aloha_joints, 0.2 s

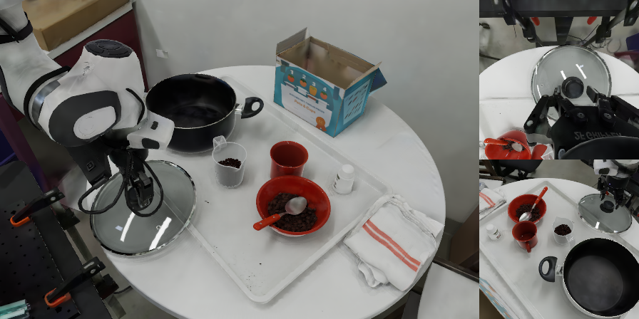R joints -7 15 3 -160 -14 171 11, 349 5 79, -7 1 -100, 1 100 1, 62. Camera 197 -524 711, 44 54 -72, 78 -62 2
[-0.117, 0.260, 0.059, -2.789, -0.240, 2.991, 0.197, 0.74]

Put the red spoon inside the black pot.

[-0.118, 0.277, 0.059, -2.784, -0.241, 2.989, 0.196, 0.74]
